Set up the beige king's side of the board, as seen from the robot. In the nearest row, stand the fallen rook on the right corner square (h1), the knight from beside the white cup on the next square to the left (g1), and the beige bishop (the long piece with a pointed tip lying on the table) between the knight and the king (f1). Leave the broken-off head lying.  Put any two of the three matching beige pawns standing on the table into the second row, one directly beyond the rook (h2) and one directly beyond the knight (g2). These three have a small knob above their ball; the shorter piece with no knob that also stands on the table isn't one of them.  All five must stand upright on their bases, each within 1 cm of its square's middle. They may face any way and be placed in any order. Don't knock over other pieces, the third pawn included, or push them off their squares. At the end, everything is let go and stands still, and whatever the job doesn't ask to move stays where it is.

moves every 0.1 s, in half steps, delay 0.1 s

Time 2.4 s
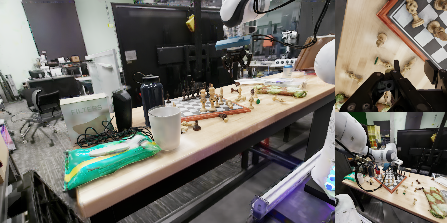C518 R583532451515598510420506559046e610430336

R534544577506538495500
R532552578506540495500
R531558576506540495500
R530558572508538497500
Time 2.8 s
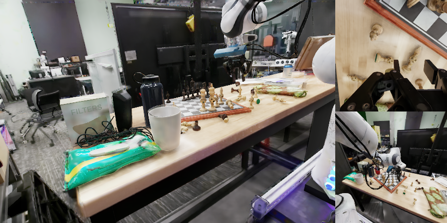C518 R588540460518598510433505574046e608430347

R527560567508536497500
R525554561508534497500
R520548555508530497500
R517538547508524497500
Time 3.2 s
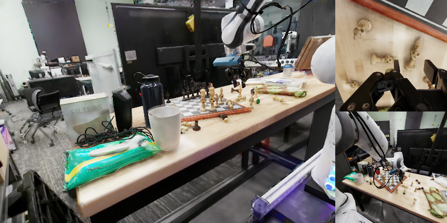C518 R592549467521597509447504584046e608431359

R512524536506516498500
R510518530506514498500
R510514527506512498500
R510514527506510498500
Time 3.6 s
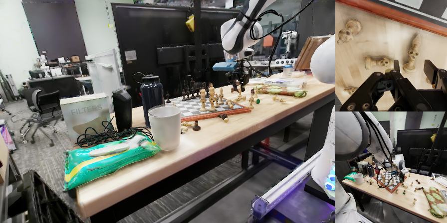C518 R594554471522597509454502589046e608433365

R512514526506510498500
R511514525503510498500
R512514523503510498500
R512514526503510498500
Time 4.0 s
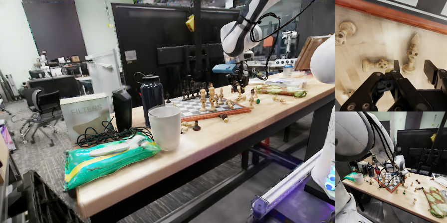C518 R594557472523597509457502590046e608433367

R512510523504508499500
R511506522504506499500
R509500519
R507496517
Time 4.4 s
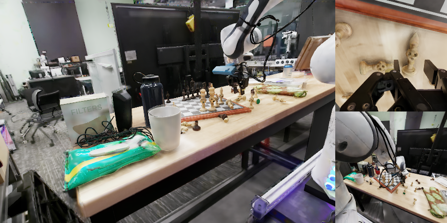C518 R595559473522597509460501592046e609434369

R506496515
R506496515
R507498512
R504500509
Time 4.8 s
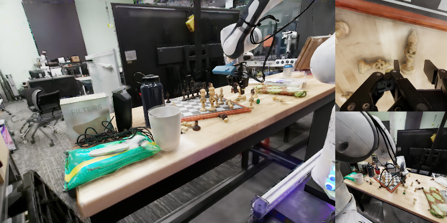C518 R596558474523597510461500592046e609434370

R501500504
hold
hold
hold
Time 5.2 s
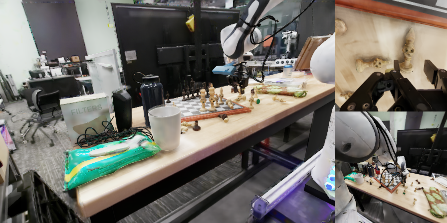C518 R596558475523597510461500592046e609435371

hold
R496514498499504498500
R492530499499508498500
R493544500500508500500
R494552502
R497546502
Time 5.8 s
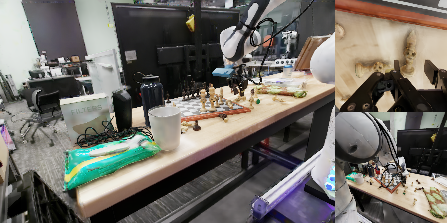C518 R596562475524597509464500593046e609435373

R498538501
R500524500
R500514500
R500506500
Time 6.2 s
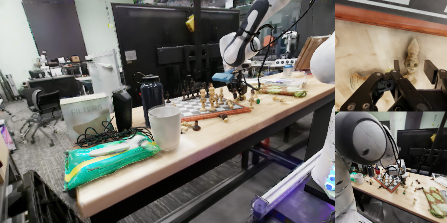C518 R596568475524597509465500594046e609437377

hold
hold
hold
hold
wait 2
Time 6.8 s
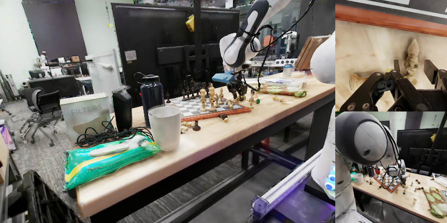C518 R596568475524597509465500594046e609437377

hold
hold
hold
hold
R500500500499500498460
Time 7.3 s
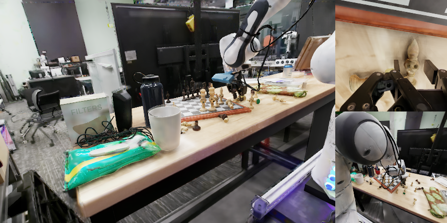C518 R596568475524597509465500594046e609437377

R500500500499500498460
R500500500500500500460
R500500500500500500468
R502500499500500500476
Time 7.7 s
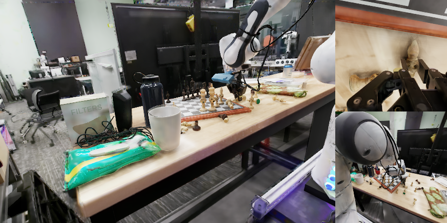C518 R595568475524597509465500594024e609437377

R502500499500500500476
R502500499500500500476
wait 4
R499492498
R499484498
R496468498
R495452496
R494434495
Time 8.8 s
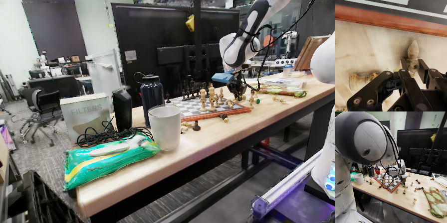C518 R596567476524597510465499594024e609437377

R492422489
R492436486
R491456484
R493476483494498502490
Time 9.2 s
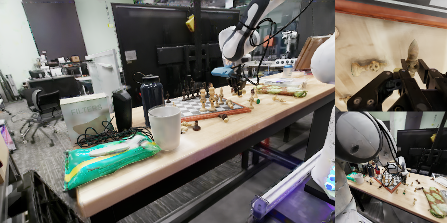C518 R595559477525596512466498594024e608435373

R493488483492498503490
R493492483492498503490
R494492485492498503490
R495490489
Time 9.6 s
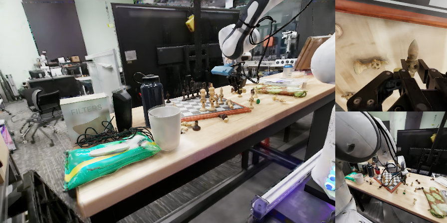C518 R595558476525596511465499594024e608435371

R498490494
R499492498
hold
hold
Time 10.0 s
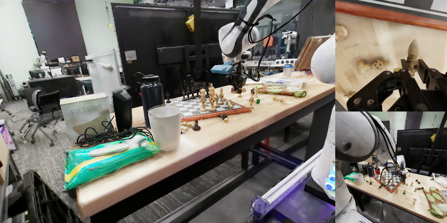C518 R594557475524597509465500594024e608434370

R504502502
R501504502
R501504502
hold
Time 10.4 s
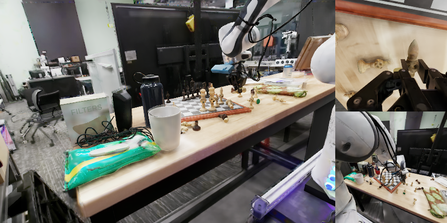C518 R595556475524597509465500594024e608434370

hold
hold
hold
hold
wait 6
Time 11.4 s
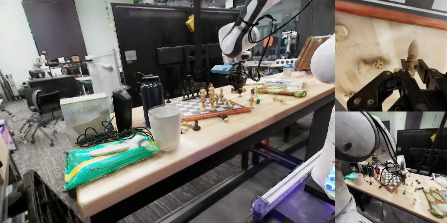C518 R595557475524597508465501594024e608434370

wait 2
R489480485502502506490
R480462470501502512490
R467438445500506527490
R459418421500508537490
R464414407500510544490
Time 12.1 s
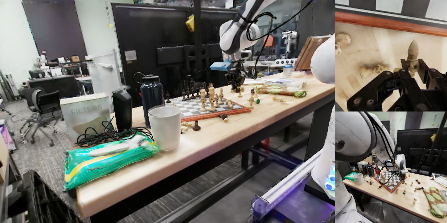C518 R590554473516598507467498595024e608433366

R471420402501510549490
R480434408501510549490
R483448416502512550490
R482462424501512552490
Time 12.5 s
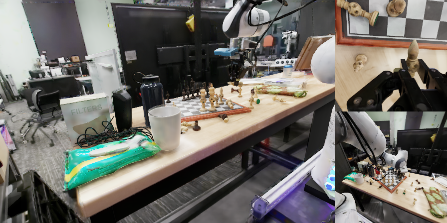C518 R584543464491599507475491596024e609430351

R478470429501514552490
R477474435499514553490
R478478439500514554490
R477480442500512554490
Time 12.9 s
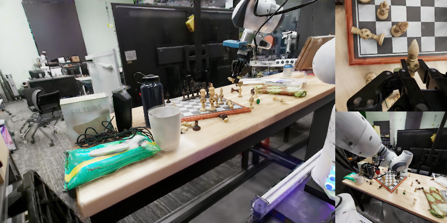C518 R580538457466593509486485598024e612430342

R479482444499512556490
R477484445499514556490
R474484447497514557490
R472486448496514555490
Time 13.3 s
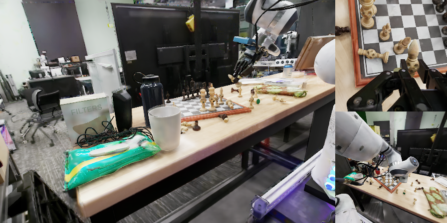C518 R578536452442581512497483599024e616430338

R472488448496514555490
R471492450496514555490
R469494451497514557490
R465500449497514557490
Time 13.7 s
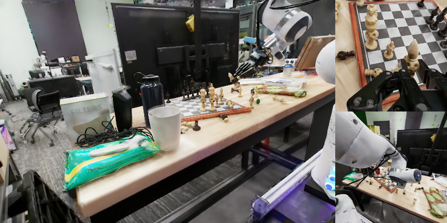C518 R574535447424563516509486599024e619430337

R461506450497516557490
R454520447496518555490
R448534446495522554490
R448550449495520544490
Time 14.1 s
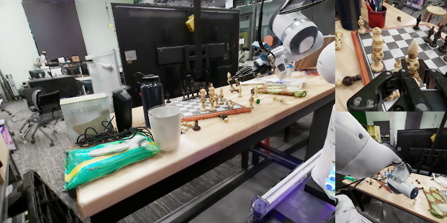C518 R568535442411539522520490597024e621430338

R454558457496518535490
R461556464494514526490
R470550472495512521490
R479544481496508515490
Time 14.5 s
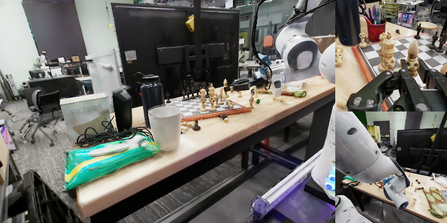C518 R561542437407523530530496595024e620430346

R483538487495504511490
R487534489496502508490
R490530493496502505490
R489526495
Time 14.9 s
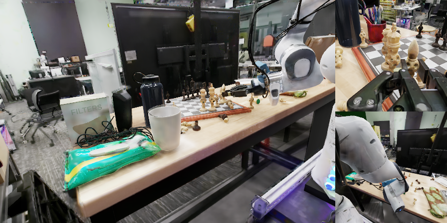C518 R559547435407518532532497595024e618431354

R490524497
R490524497496502505490
R490520497
R492516496
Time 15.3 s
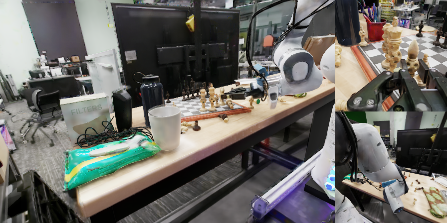C518 R557550435407517533533498594024e616431359

R495512496
R496508495
R496504495
R498504494
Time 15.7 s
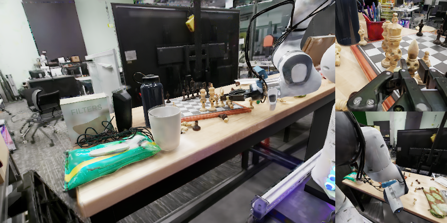C518 R557551435407517533533498594024e615432361

R498504494
R499504496
R499502496
hold
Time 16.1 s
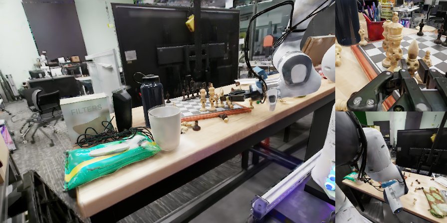C518 R557551435407516533533499594024e615432362

hold
hold
hold
hold
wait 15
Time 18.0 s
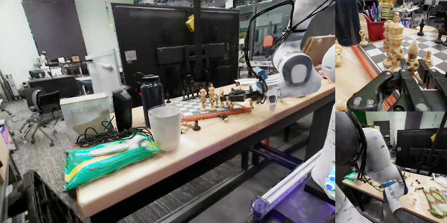C518 R557551435407516533533500594024e615432362

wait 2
R498506501
R496512501
R492516499
R490518497
R489520498
R487522499
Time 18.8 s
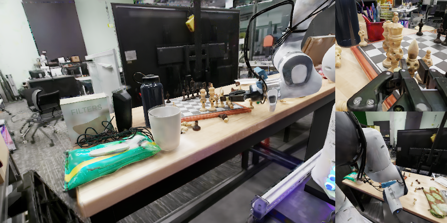C518 R557551435407516534534501594024e615432362

R487520499
R487520499
R490518500
R490516500503496498490
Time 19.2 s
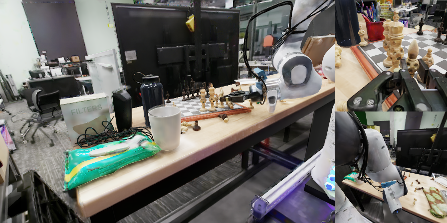C518 R556552434407516534535501594024e615432362

R491516501503496498490
R491516501503496498490
R491514501
R494512505
R496508505
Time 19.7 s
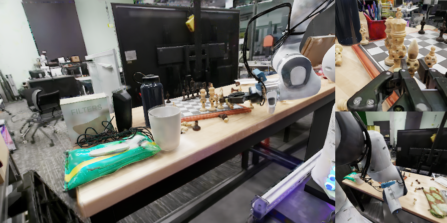C518 R555554434407516533534501594024e614432364

R499504506
hold
hold
hold
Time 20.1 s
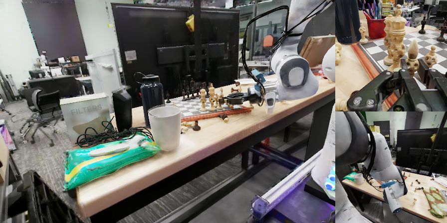C518 R555554435407516533533500594024e613433366

hold
R502500499499500498514
R502500499499500498511
R502500499499500498511
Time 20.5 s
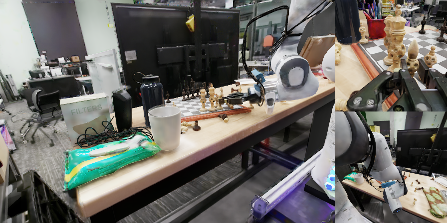C518 R555554435407516533533500594027e613433366

hold
hold
hold
hold
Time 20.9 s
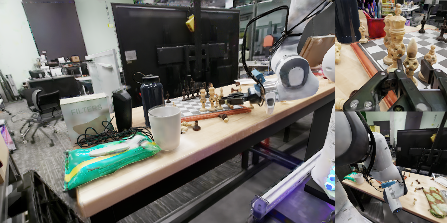C518 R555555435407517533533500594035e613433366

hold
R499496498
R499496498
R499496498
R508486494502500499500
R520478490
R537466486508498494500
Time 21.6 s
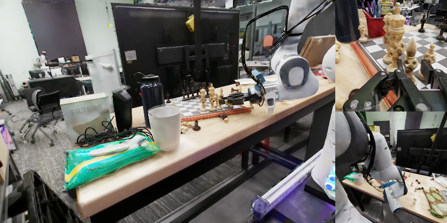C518 R555555435407517533533499594035e614433365

R553456478510496490500
R575434487517490483500
R588412498522482479500
R579402514528480474500
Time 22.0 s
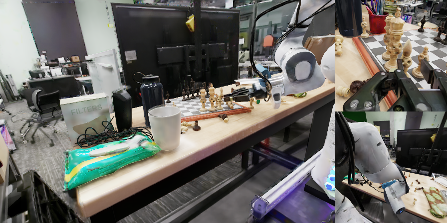C518 R562550434407523530528491596035e618431356

R566404529533480474500
R542422537536482471500
R526442536538482470500
R514464532538484467500
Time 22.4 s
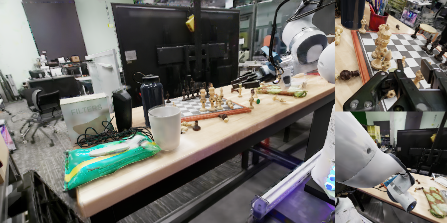C518 R571537439409531526517471594035e623430339

R507478530541484465500
R504486526543484464500
R502490526544484465500
R501492524544484465500
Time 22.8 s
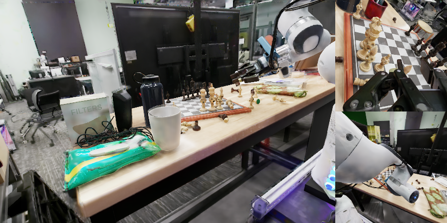C518 R572532445413541529506451587035e623431333

R498494524544484465500
R497496522543484464500
R495498524543484464500
R495498524543482464500
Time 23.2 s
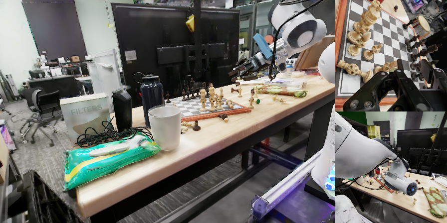C518 R573531449420549534491434575035e623431330

R492500523543482464500
R492500523542484462500
R492502523540484463500
R491504519540484463500
